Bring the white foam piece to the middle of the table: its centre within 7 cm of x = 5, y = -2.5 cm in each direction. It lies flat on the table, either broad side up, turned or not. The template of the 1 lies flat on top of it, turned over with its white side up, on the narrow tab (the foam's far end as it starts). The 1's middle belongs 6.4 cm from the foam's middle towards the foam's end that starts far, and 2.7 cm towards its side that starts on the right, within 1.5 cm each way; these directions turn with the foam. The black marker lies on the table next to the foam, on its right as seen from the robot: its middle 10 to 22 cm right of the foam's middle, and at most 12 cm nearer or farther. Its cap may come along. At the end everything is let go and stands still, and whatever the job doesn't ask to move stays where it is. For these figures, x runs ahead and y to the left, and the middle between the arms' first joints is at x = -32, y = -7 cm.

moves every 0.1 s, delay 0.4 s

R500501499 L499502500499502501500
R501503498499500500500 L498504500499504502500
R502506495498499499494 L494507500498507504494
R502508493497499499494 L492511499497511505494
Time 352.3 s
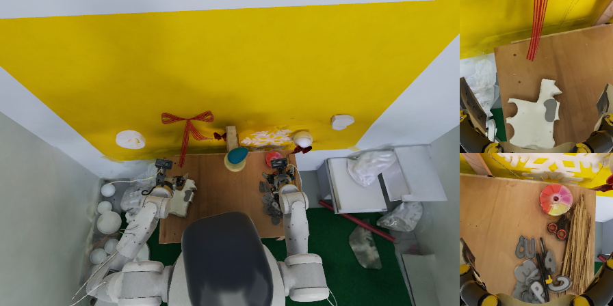C566 R542794359488557581598496517127e558788236 L426783353510559580599501487126e377760236

R503510491496499499490 L488515500496514507489
R504511490496498499493 L486517500496515509492
R506514488495498498487 L486516500496515509488
R506516486494498498490 L487516500495516508492
R506519484493497498484 L487517500495516508488
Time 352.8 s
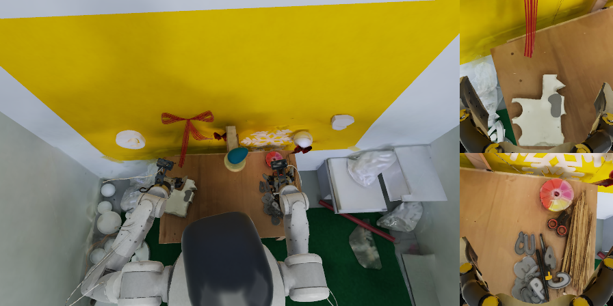C566 R543797357488559579598496518120e559788234 L425787352519562576596505472120e374756236

R507521483492497498488 L486517500495516509492
R508522482492497498482 L488518499495516509488
R507522482492497498488 L488517500496516508492
R508523481492497497482 L488517500496516508489
R508523481492497497488e517494492 L487517500495516508492
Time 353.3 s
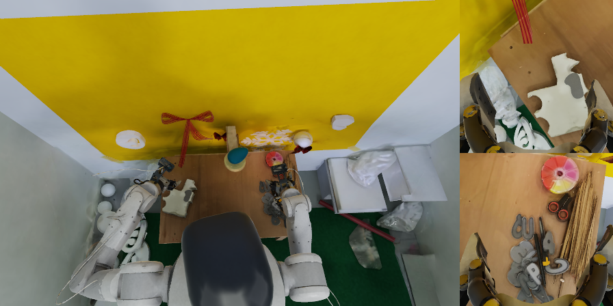C566 R545804350486567573597496523100e562787231 L419796351530572563582515444103e368749240

R508523481491497498482e518493493 L488517500495517508488
R507523481491497498488 L487516501495516508492
R507523482492497498482 L489517500495516508488
R507523481492497497488 L490516501496516508492
R508523481492497497482e516493495 L491517500496516508489e501490523
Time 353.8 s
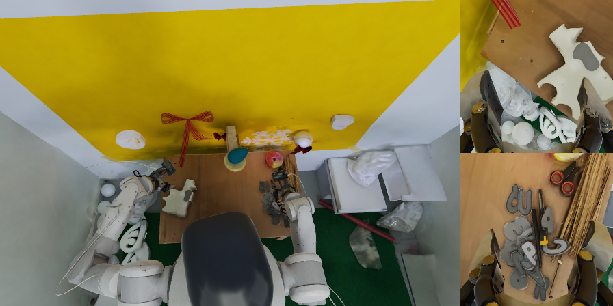C566 R548815342485577562596495529073e567785228 L414805349536582545557519420086e366746247

R507522481492497498487e519492496 L491516500495516508492e498481526
R507523482492497498483 L487517499494517509488
R506524482492497498489 L486517499495517509492
R505524484493497498487 L483518498495517510489
R504524486494498498492 L484518498495517510492
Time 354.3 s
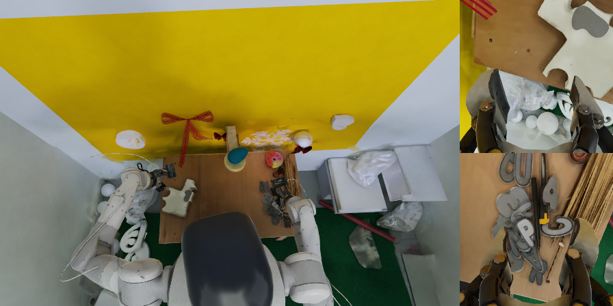C566 R551825333485585550594496535047e572782225 L409813348535590527527518406070e368743257

R504523489495498499491e513494500 L484517499495517510488
R503521490496498499494e514493500 L486517499495517509492
R504519491497499498494 L489522499495514508490
R501516493497499499500 L492525499496511507494
R501510496 L496517498498507504500e514496517
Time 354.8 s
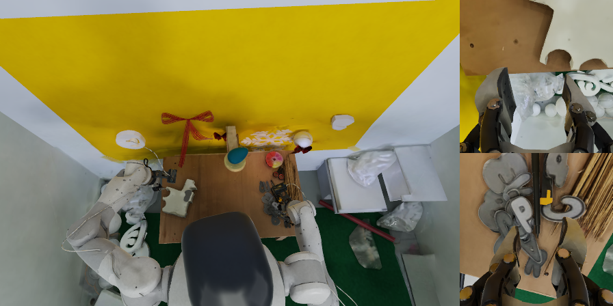C566 R553836326485590540592497539026e576780224 L403822347527596509494511401053e368729273

R501507499 L498514499499503502500e511494513
R501505500 L496514500499502503500
R501505499e507497501 L499515499
R501504500e508496502 L500513499499502501500
R501504499 L499511498
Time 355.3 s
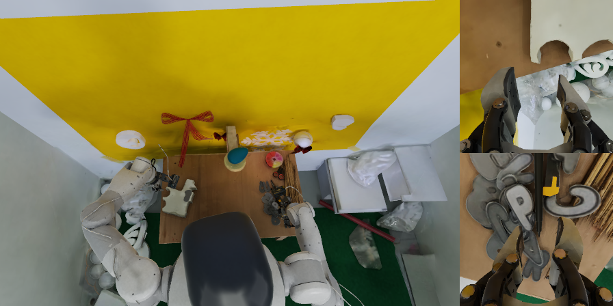C566 R554844322486592536591498541020e579779224 L399832346519598499474504404042e376726284

R500503499 L499506499e506495507
R500502500 L500505499e506494507
R501502500 L498506500
R501502500 L499508499
R501503500 L500508499
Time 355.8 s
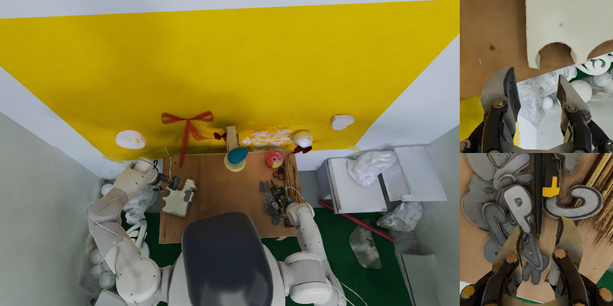C566 R554845322486592536591498541020e581778225 L399837346517599497471502404042e380727288

R501502500 L500506499
L500503499e504497504
Le503495504
hold
hold
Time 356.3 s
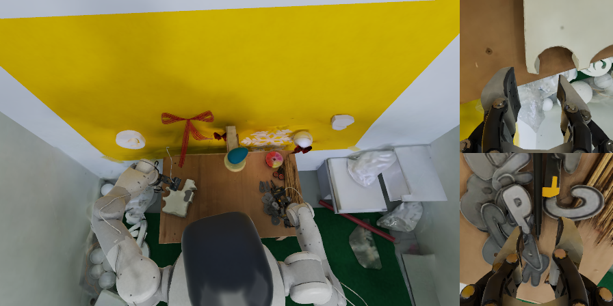C566 R555846322486592536591498541020e581778225 L399840346516599497471502404042e382727290

hold
hold
hold
hold
hold
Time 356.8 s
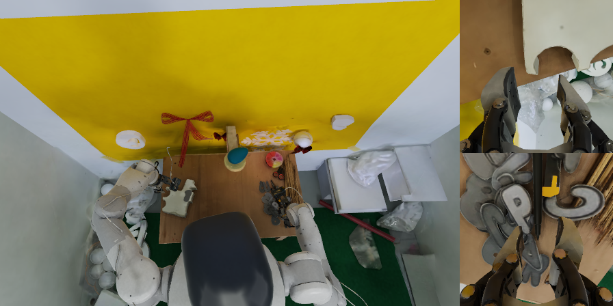C566 R555846322486592536591498541020e581778225 L398841346516599497471502404042e383726291

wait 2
R499503500 L502501502
R499505500 L503503504
R499505499 L502506504
R499505500 L500507502
R499504500 L499506500
R499503500 L499506500
R499503500 L499507499e506499504
R499502500 L499506499e506498505
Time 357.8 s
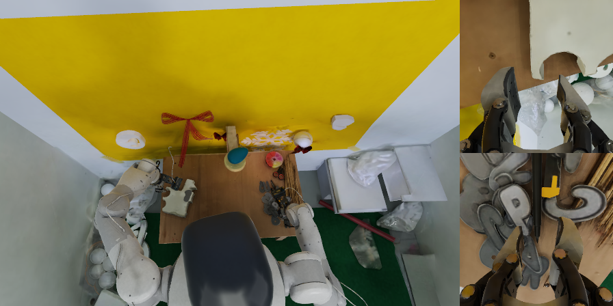C566 R555848322486592536591497541020e581778225 L400842347517599497471502404042e385727292

R499502499 L497506499
R499503500 L498506500
R499503499 L500506499
R498503499 L500506499
R498503500 L500507500
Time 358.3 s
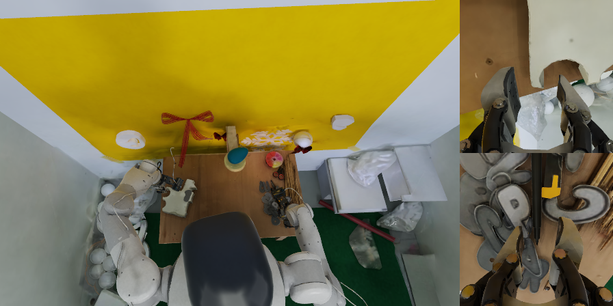C566 R555849323486592536591497541020e580779225 L400845347516599497471502404042e388729294

R499502500 L499506499
R499502500 L499506499
R499503500 L499507499
R499505500 L499505499
R499505500 L498502499e503496503
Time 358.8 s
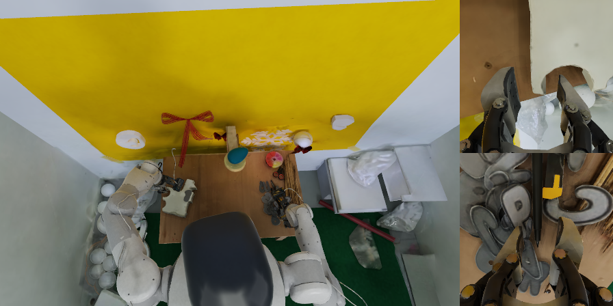C566 R555851322486592536591497541020e580779225 L401847347517599497471502404042e390731294

R499504499 Le502495503
R500500500 L500500500500500500500
L500500500500500500500
hold
hold
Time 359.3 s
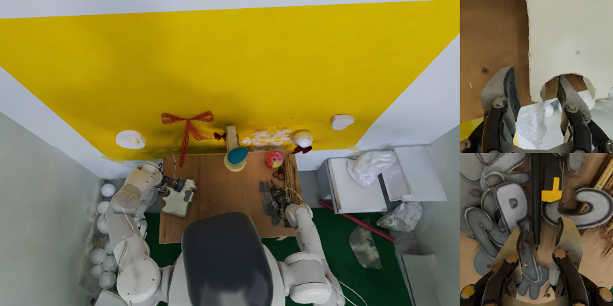C566 R555852323486592536591497541020e580779225 L402849347517599497471502404042e391732295

R500501500500500500494 L499500500500500500494
R500501500501500500494 L499500500500500500494
R500501500501500500490 L499500500500500500488
R500501499500500500491 L499500500500500500488
R500500499500500500493 L499500500500500500488
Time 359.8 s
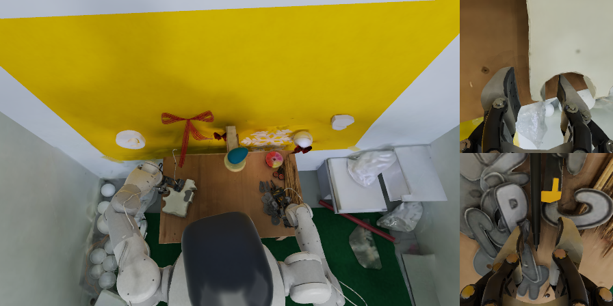C566 R555852323486592536591497541019e580779226 L402849347517599497471502404041e392731295

R500500500500500500495 L500500500500500500488
R500500500500500500495 L500500500500500500488
R500500500500500500495 L500500500500500500489
R500500500500500500504 L500500500500500500490
L500500500500500500494
